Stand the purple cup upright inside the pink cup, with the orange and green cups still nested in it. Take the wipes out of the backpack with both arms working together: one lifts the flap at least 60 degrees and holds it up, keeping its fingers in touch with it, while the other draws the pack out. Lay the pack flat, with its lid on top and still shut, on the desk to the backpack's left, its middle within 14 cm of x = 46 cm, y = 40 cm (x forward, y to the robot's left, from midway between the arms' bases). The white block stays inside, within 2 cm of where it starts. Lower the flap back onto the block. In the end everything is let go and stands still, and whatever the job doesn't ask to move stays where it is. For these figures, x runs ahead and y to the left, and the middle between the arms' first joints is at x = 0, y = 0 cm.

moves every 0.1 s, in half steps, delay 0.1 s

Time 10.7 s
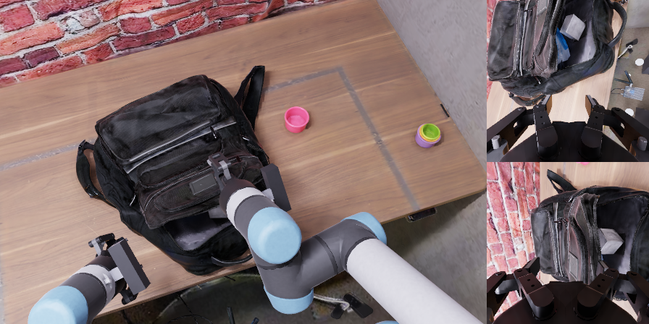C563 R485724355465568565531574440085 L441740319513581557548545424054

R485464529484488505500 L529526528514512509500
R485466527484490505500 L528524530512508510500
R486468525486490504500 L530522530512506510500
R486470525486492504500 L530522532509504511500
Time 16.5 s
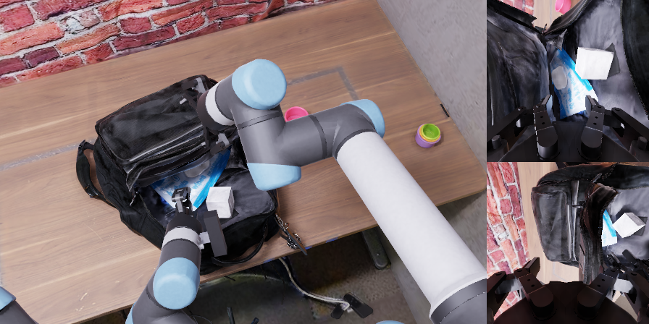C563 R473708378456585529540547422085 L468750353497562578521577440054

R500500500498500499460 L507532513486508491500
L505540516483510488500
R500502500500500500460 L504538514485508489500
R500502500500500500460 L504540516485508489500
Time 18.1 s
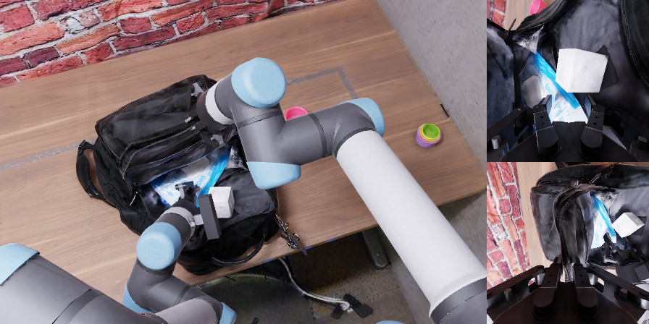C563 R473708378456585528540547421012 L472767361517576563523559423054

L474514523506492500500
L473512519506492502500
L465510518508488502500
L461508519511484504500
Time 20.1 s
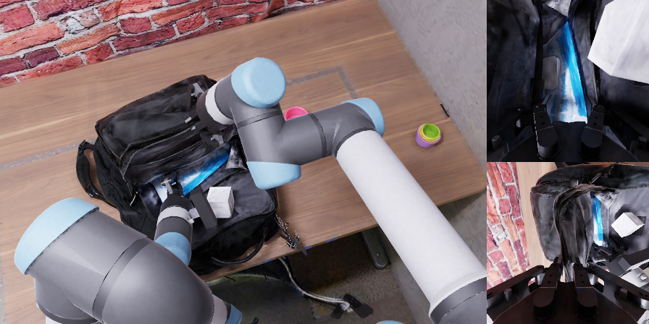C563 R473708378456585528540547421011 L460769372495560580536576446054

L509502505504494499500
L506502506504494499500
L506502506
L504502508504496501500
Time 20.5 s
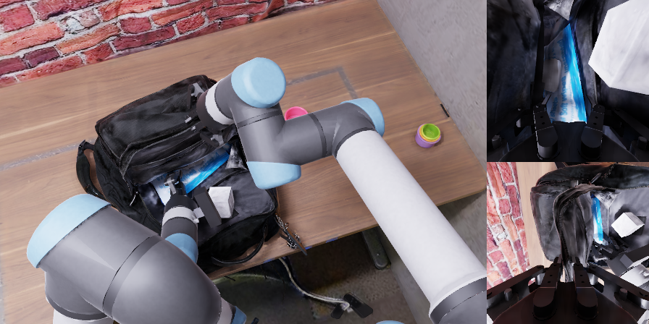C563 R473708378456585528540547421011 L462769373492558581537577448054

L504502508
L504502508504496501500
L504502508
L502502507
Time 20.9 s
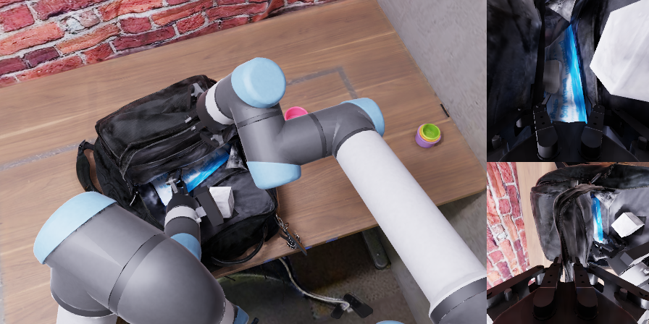C563 R473708378456585528540547421011 L462769374491557582538578450054

L502504507502496501500
L502504507
L502504507502496501500
L504502508504496501500
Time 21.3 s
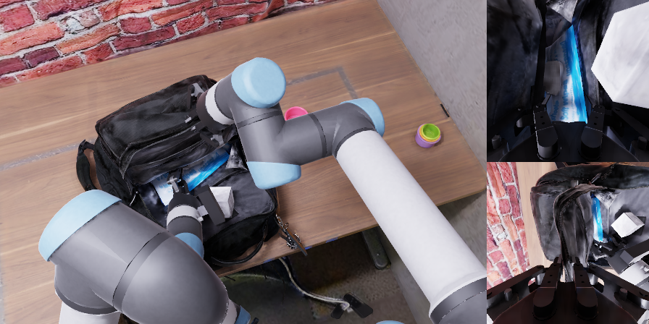C563 R473708378456585528540547421011 L462769375490556582538579452054

L504502508
L504502508504496501500
L503502505
hold
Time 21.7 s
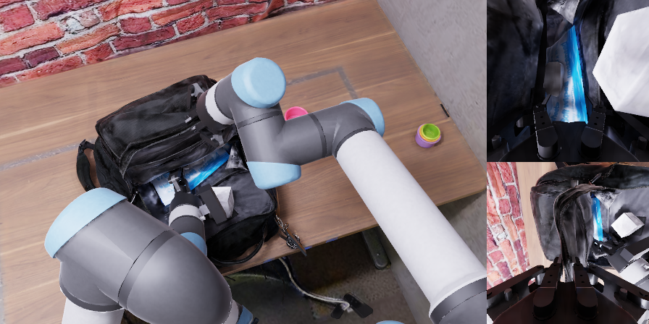C563 R473708378456585528540547421011 L463769376488554583539580454054

hold
hold
hold
hold
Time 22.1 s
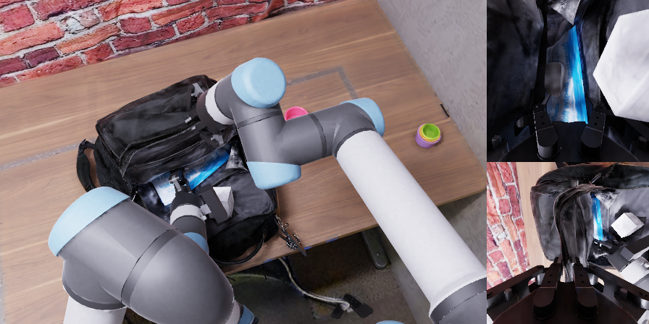C563 R473708378456585528540547421011 L463769376487554583539580454054

hold
L501502498498500499460
L501500498500500500460
L501500498500500500460
hold
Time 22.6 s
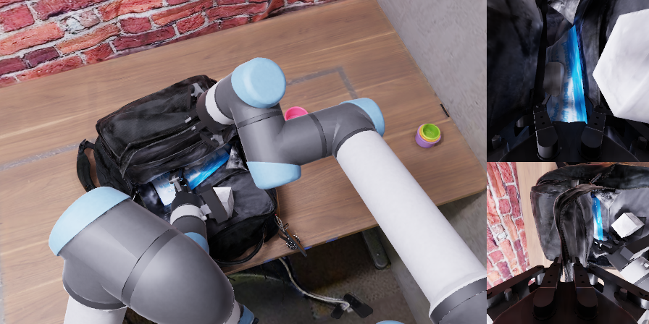C563 R473708378456585528540547421011 L463769376487554583539580454048

L498500499500500500460
L498500499500500500472
L498500499500500500474
L498500499500500500475
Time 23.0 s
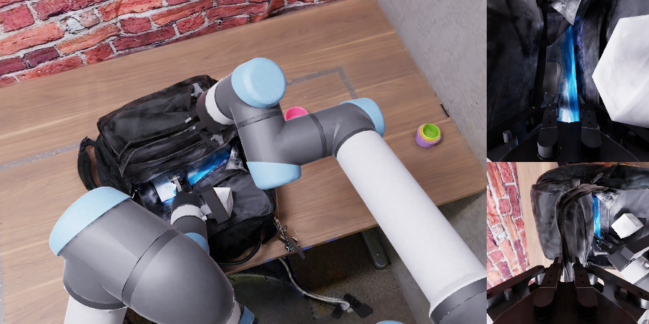C563 R473708378456585528540547421011 L463769376487554583539580454025

L498500499500500500475
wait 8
L499494491498500499490
L499488483494500498490
L498482472493500496490
L498478466489502495490
L499474462490502493490
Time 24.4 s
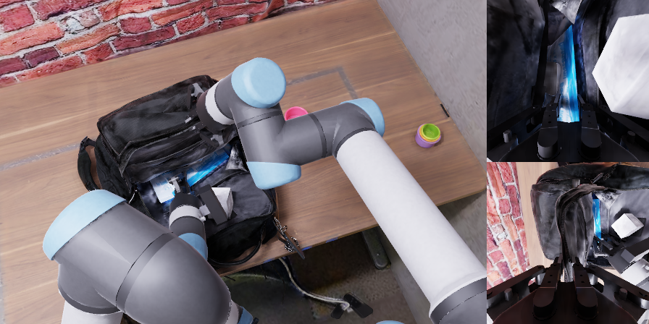C563 R473708378456585528540547421011 L463768375487555583539579453025

L500476466492502493490
L500474466490502493490
L500474466490502493490
L500470465488502492490
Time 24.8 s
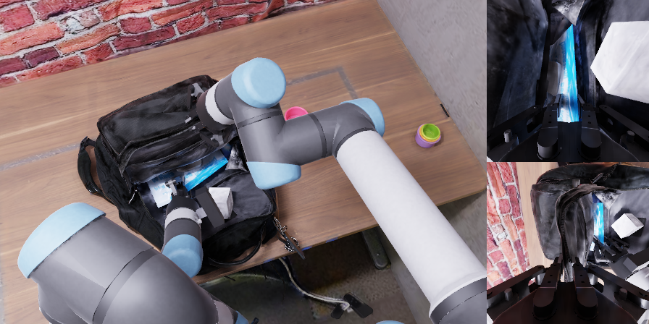C563 R473708378456585528540547421011 L462766370490559580541576449023

L501468463488500490490
L499468462488500490490
L500464465488500490490
L502462467488500492490
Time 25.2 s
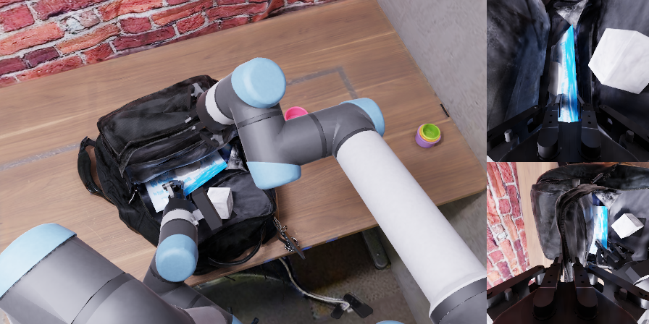C563 R473708378456585528540547421011 L462762366492564577544571445021

L503458470488498492490
L504456472490498493490
L504454474490498493490
L506454475490498493490
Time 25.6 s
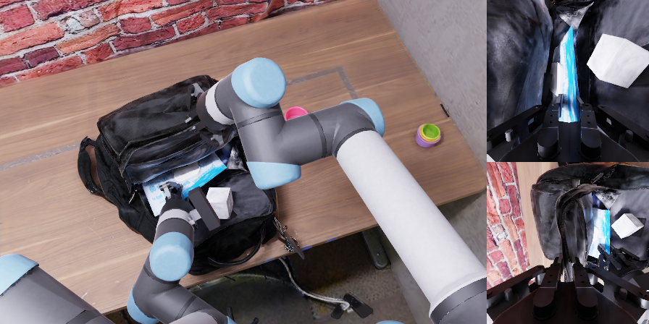C563 R473708378456585528540547421011 L462758362494568573546567442019

L508454475491500495490
L512454476493500496490
L513452477
L515450479496500499484
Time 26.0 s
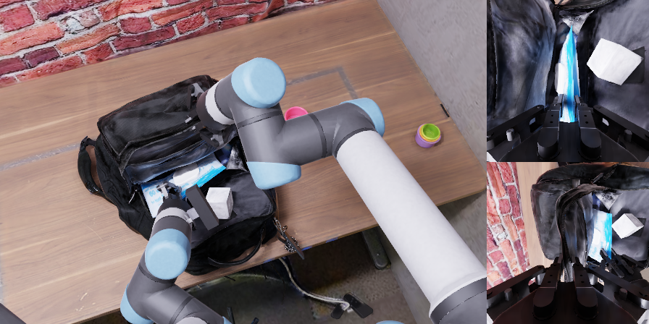C563 R473708378456585528540547421011 L462753359494571570548563439016

L517450480498500499485
L515452484498502499485
L516452482500502500487
L516452482502504501487
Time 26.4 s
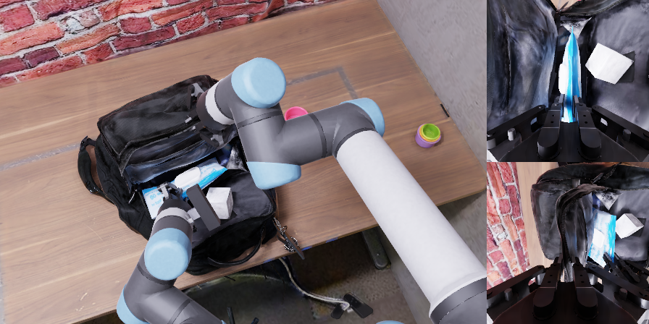C563 R473708378456585528540547421011 L463749356495573568548562438013

L517450480504506501487
L517450478504506501490
L516452476504508501490
L515458479504508501490
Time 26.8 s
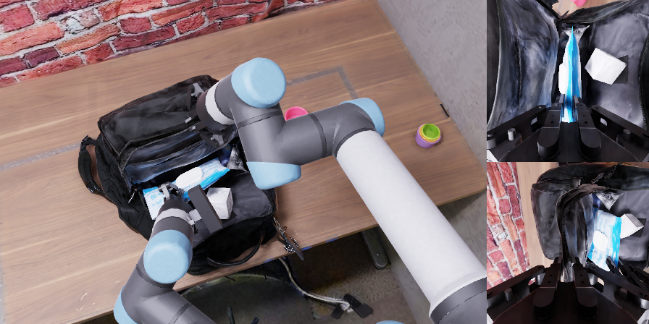C563 R473708378456585528540547421011 L465744353495572569546563437012

L513460477503508503490
L512460474501510503490
L513460471501512503490
L512460468501514503490
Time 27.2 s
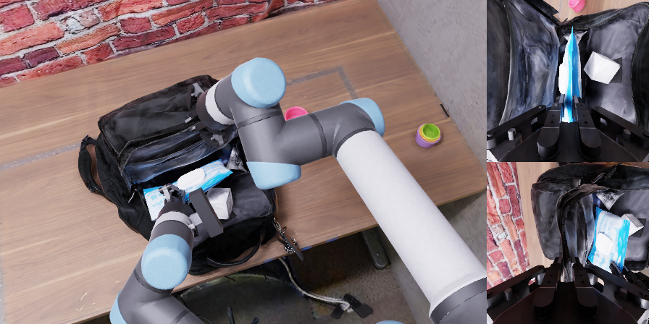C563 R473708378456585528540547421011 L466739351497572569543563436012

L513460466501516503490
L513466473502512501490
L509466471503514503490
L507468471503514505490
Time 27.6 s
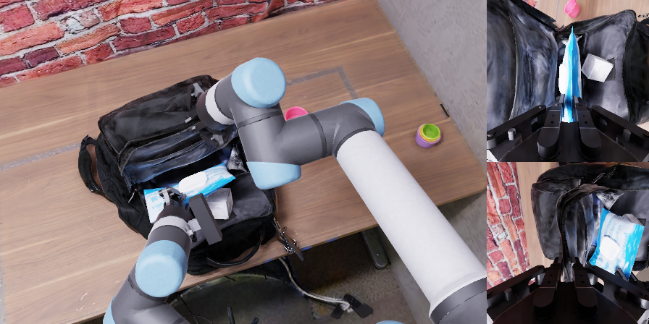C563 R473708378456585528540547421011 L467735347500572569539564434012

L504466468502516507490
L502466465501516509490
L503464463500518508490
L503472471500514506490
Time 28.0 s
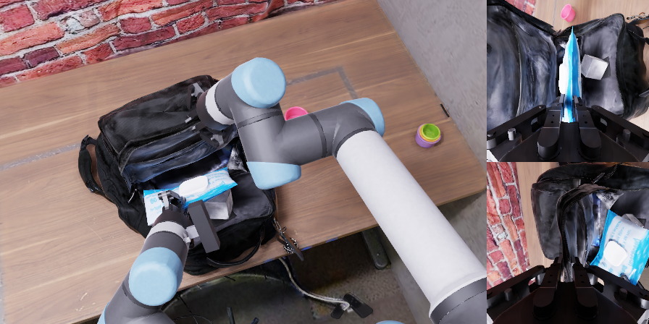C563 R473708378456585528540547421011 L467732343502572570533565432012

L503472471502516507490
L501470469501518509490
L502468467503522509490
L500466465503524511490
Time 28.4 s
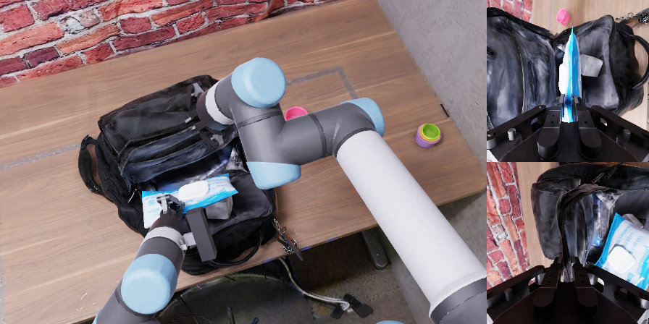C563 R473708378456585528540547421011 L467729340504572569528566430012

L500468466503524509490
L500466466505528512490
L500466466507530513490
L502472473505526510490
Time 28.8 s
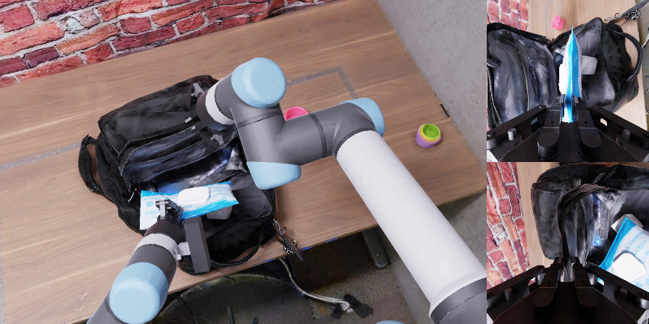C563 R473708378456585528540547421011 L466725335507572569517568428012

L502470473507528511490
L501468471507528511490
L501474477506524508490
L501480482505518506490
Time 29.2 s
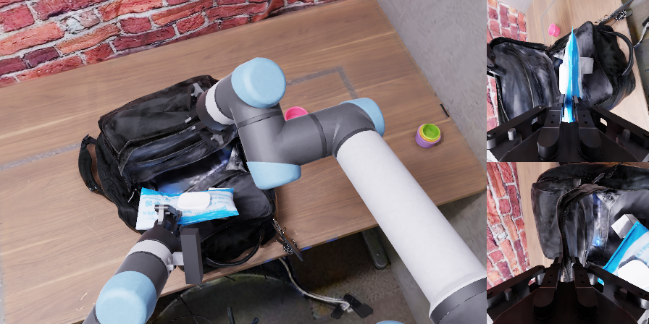C563 R473708378456585528540547421011 L466722332512570570505570429012

L504486489503512503490
L502490494502506501490
L503494499
L503494499
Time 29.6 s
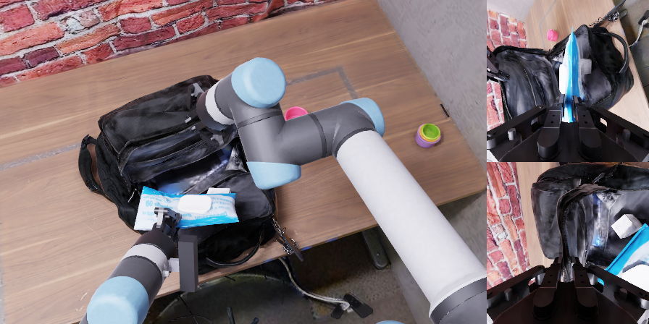C563 R473708378456585528540547421011 L466720330515570570499571429012

L502496501
L502496501
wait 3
R500502500500500500540 L489498496
R500502500500500500540 L477498493
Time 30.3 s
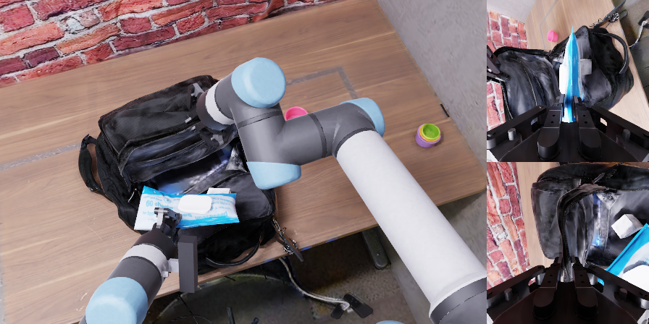C563 R473708378456585528540547421011 L466720330515570570499571430012

R500500500500500500540 L466498489
R500500500500500500540 L458500487499502502490
R500502500500500500540 L455502484
R500502500500500500540 L451502483
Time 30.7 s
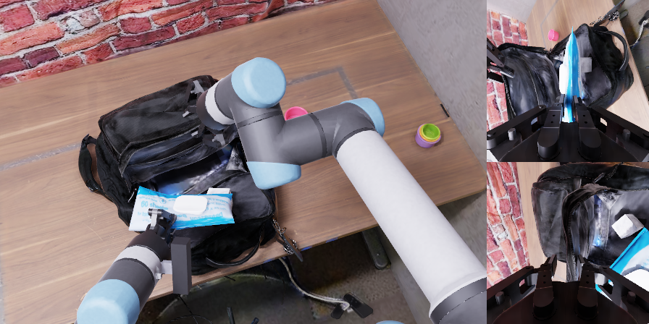C563 R473708378456585528540547421041 L463719329516569570499571430012

R500502500500500500537 L453502483
R501502498500500500534 L453504483500502500490
R501504498500500500529 L453504483
R501504498500500500516 L451504483500504500490
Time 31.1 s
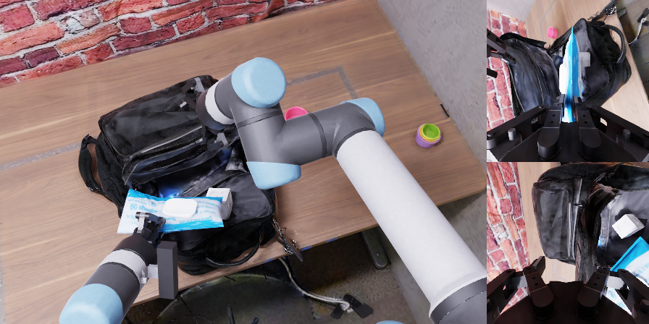C563 R472708378456585529540547422075 L458719327516569570499571430012

L451504483
L449504482
L449504482
L453504483
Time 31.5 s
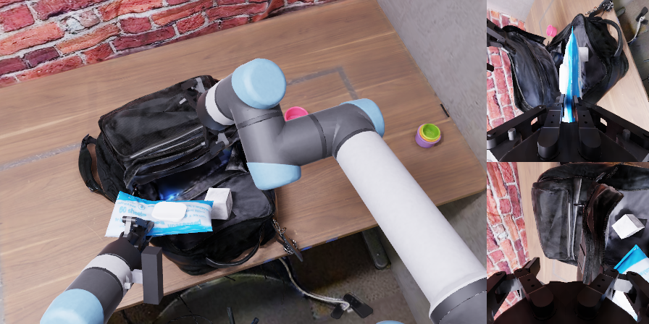C563 R473708378456585529540547422085 L452719325517569570498572430012

L452504485497502501490
L452506485
L452506487
L450506487500502500490
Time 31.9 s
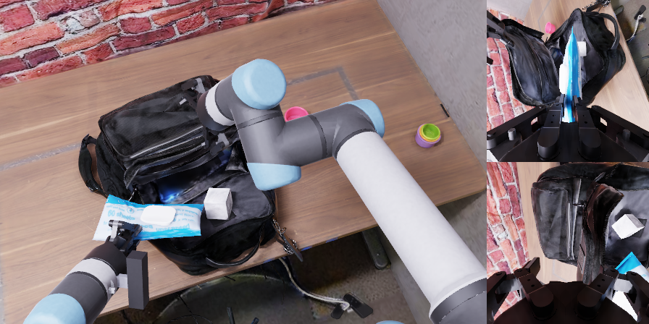C563 R473708378456585529540547421085 L447719324517569570497571430012

L449506488
L449506488500504500490
L454508488
L453510490500502500490
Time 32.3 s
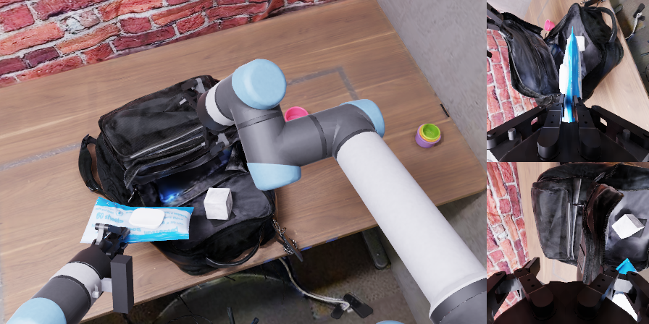C563 R473708378456585529540547421085 L441719322518569570496571430012

L452512492502500501490
L452512493504498499490
L452514493
L450516493506498500490
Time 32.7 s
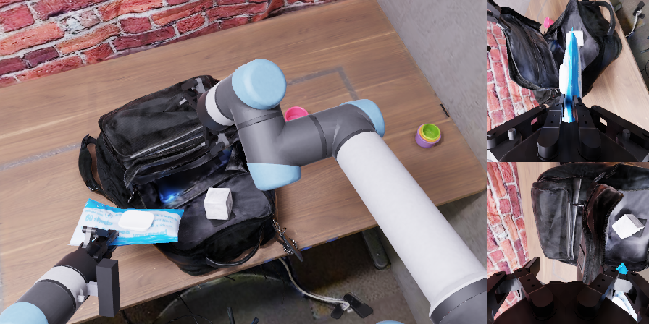C563 R473708378456585529540547421085 L435720321518568571496572431012

L450516493506498500490
L452516492506498500490
R502500494502504501500 L452518493506498500490
R505502489504506501500 L454520494
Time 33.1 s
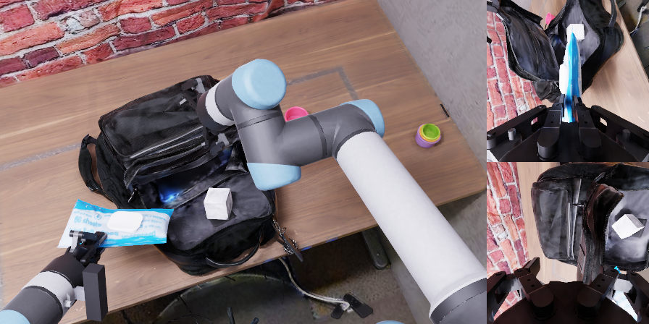C563 R473708378456585529540547421085 L430721321518566573497574433012

R507504485504508501500 L453522496504498499490
R507506483506510502500 L455520497504498499490
R512510476507508504500 L457520497
R513512471509506505500 L457520497504498499490
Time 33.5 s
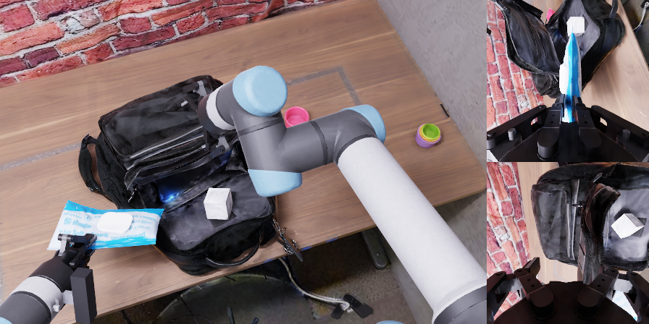C563 R473708376456584531537549421085 L424723320517564574497576435012

R516514463513502506500 L457522497506498500490
R519516460513502506500 L457522497506498500490
R514514469511500505500 L466518496
R516516469511502504500 L468518496
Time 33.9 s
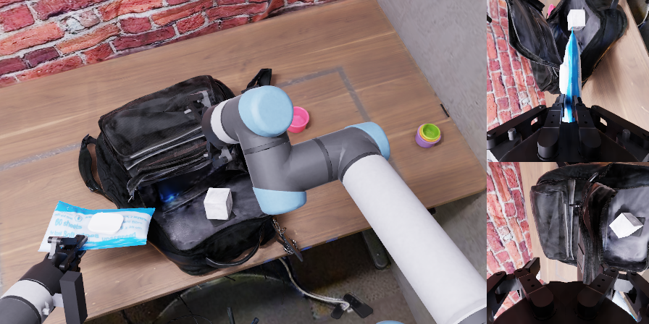C563 R475710373455582535535552422085 L420724320517563576498577437012

R516518469514502502500 L466520496504498499490
R518520468514504502500 L463522497
R519522464516504501500 L461524498504498499490
R515518471512502502500 L470520497
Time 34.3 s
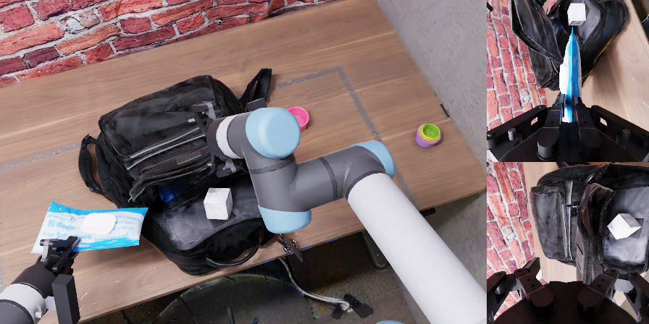C563 R477712369454579540534558425085 L416726320516561578498579439012

R515520471515504498500 L470520497504500499490
R516522469516506496500 L468522496504500499490
R518524468518510495500 L465524498505498497490
R519526466518512495500 L463526497
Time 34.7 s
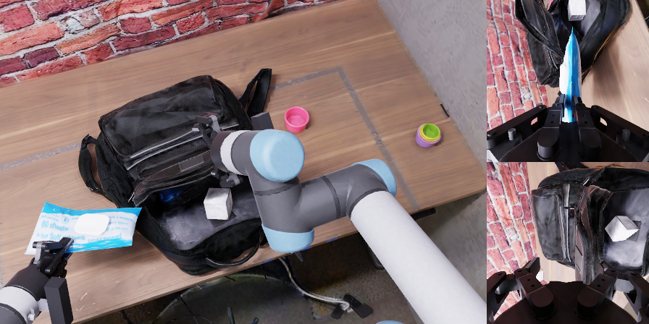C563 R479714365455577546532562428085 L412728320516559579498580440011

R515520473516510496500 L470522497
R515522473516510496500 L471524497504498499490
R517524472516510495500 L470526497
R518528470518510495500 L467528498504498499490
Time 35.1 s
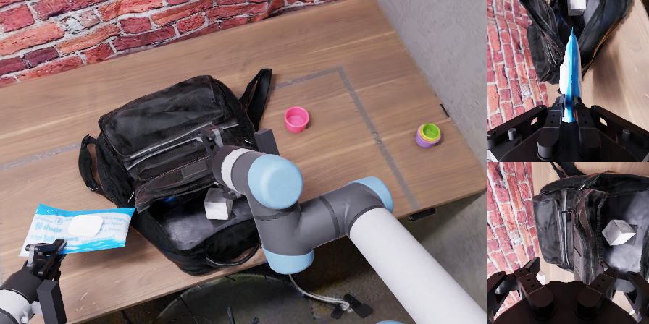C563 R481716362459574553530566432085 L408730320516557580499581442011

R518530468519512493500 L465530498504500499490
R518532468519512493500 L465532498504500499490
R518534468517512493500 L467534498504500499490
R518536468515514492500 L467534498504498499490
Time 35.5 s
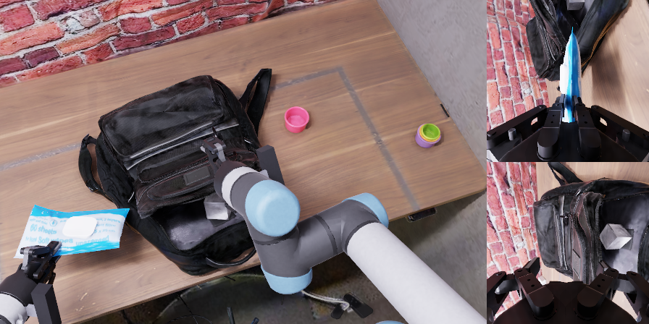C563 R483719358463570561529571436085 L404734320516556581499583444011

R518538470515514492500 L467534498504498499490
R513532477510510495500 L473526498
R513534479508510494500 L475526499
R513536479507510492500 L475528501504500499490
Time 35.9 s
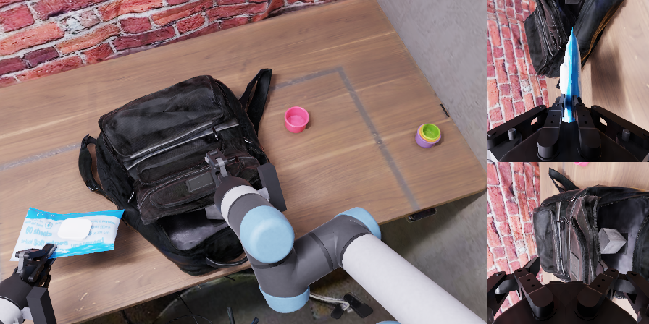C563 R485723355468567567528574438085 L401737320515554583500584445011

R513540479505512491500 L475530501
R513544477505512489500 L473534500505500497490
R512536483503510490500 L477528499
R512538483503510490500 L477528499
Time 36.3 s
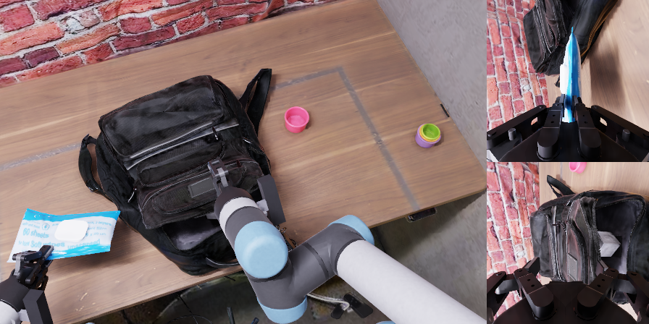C563 R486727353474567570527574439085 L398741320515553583500584446011

R512540483503512490500 L477530499503500499490
R512544483503512490500 L477532501504498499490
R512546483505514489500 L475536501
R509538486503510490500 L479530500
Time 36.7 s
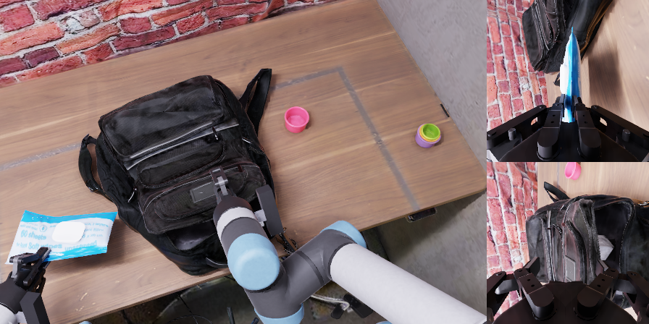C563 R487731351479567572527574439085 L395744321516552584501585448011

R509540486505510491500 L479530500
R508542488503510490500 L479532500503500499490
R508546488504512489500 L477534499
R508548488504512489500 L477536499504500499490
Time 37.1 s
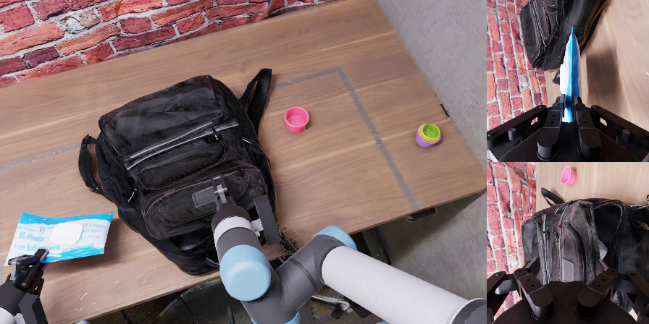C563 R488736349485566574527574439085 L393748321515551585501586449011

R507540490503510490500 L482530499
R507542490502508492500 L482532499
R507542492502506494500 L482532497504500499490
R505546491501506496500 L480536496
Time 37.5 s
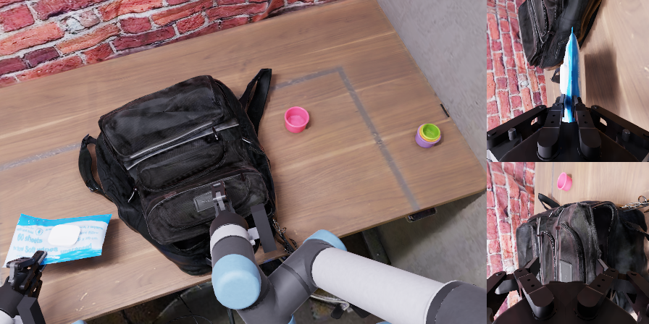C563 R489740348491565575528574439085 L391751321515549586501587450011

R505550491501504496500 L480538496505500497490
R504542493 L483532495
R504540495 L485536493
R504540495 L486538491
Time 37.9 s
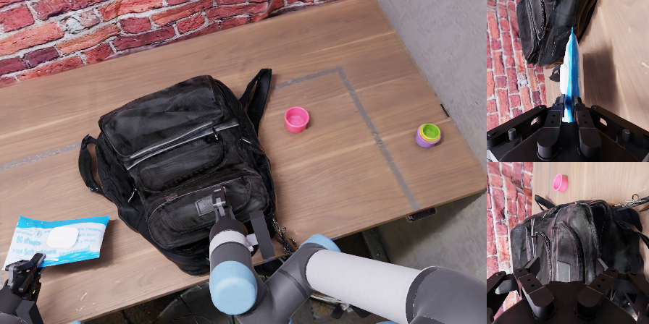C563 R489745347493565576527574439085 L388755321516548587502588452011

R503540497 L486542490
R503540497 L486542490
R501536496 L489540488
R501530498 L491538487
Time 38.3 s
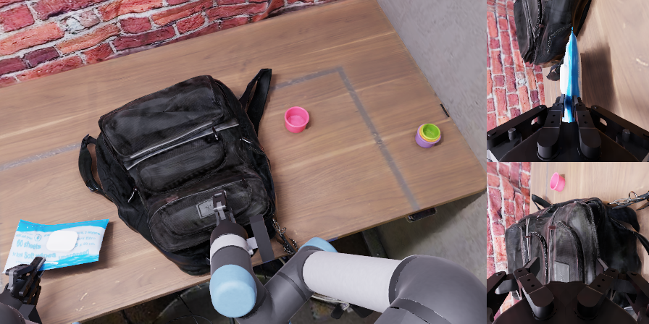C563 R490750347494565576527574439085 L387760320516547587502588452011

R501526498 L493536487
R501522498 L496532486
R501520498 L495530488
R503518499 L497528489
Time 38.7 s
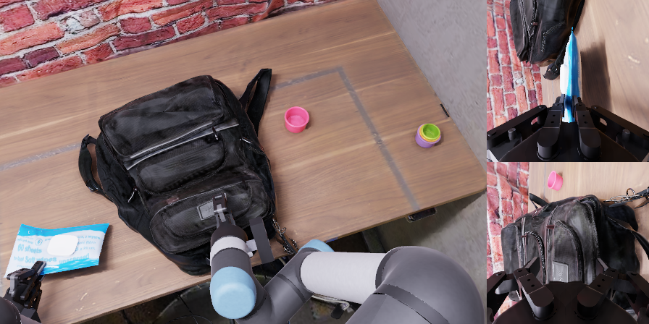C563 R490753347494565576527574439085 L386764318516547587502588452011

R503516499 L497524491
R503514499 L497522491
R501512498 L497522491
R501510498 L497522491
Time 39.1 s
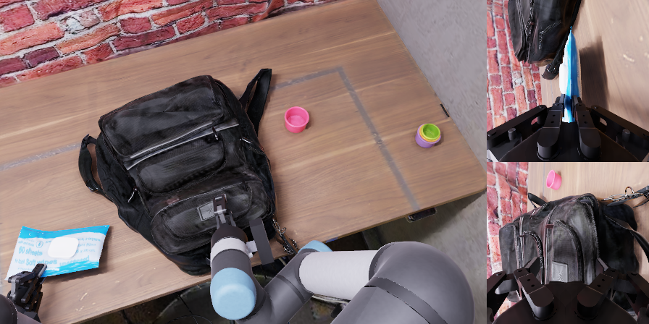C563 R490754347494565576527574439085 L386766318516546587502588453011

R501510498 L499522491
R503508499 L499522491
R503508499 L499520491
R503508499 L499520491
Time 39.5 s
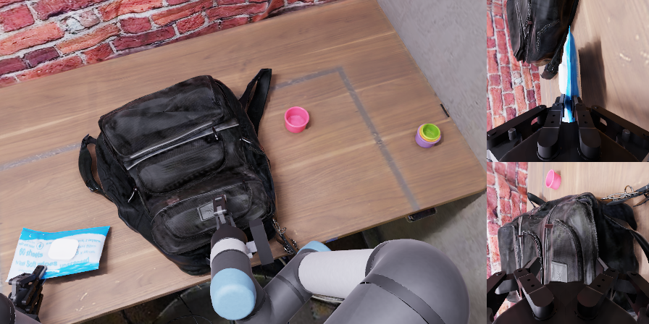C563 R490755347493565576527574439085 L386767317516546587501588453011

R503508499 L499518491
R503508499 L499518491
R503508499 L500518492
R502506501 L500518494
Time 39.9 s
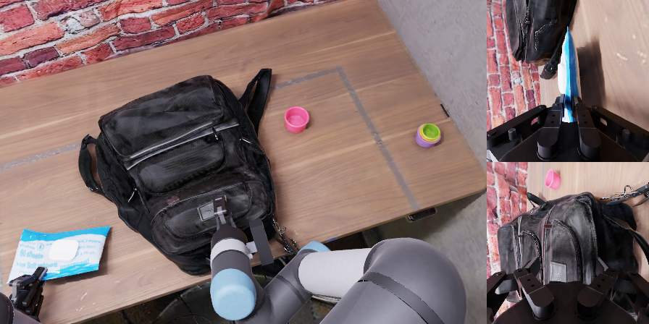C563 R490755347493565576527574439085 L386768317516546587501588453011

R500506500 L500518494
R500504500 L500518494
L499518491
R500502500 L499518491
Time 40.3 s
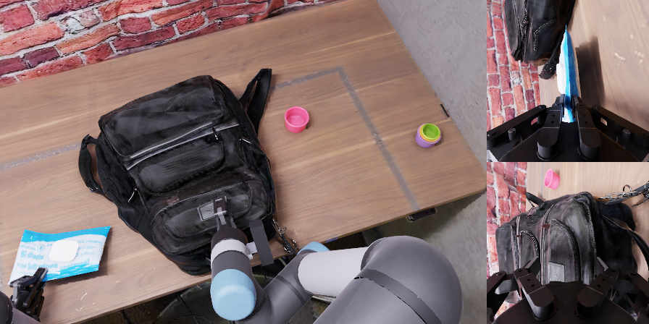C563 R490756347494565576528574439085 L386769316516546587501588453012

L499518491
L499516491
R500502500 L500516494
L500514494
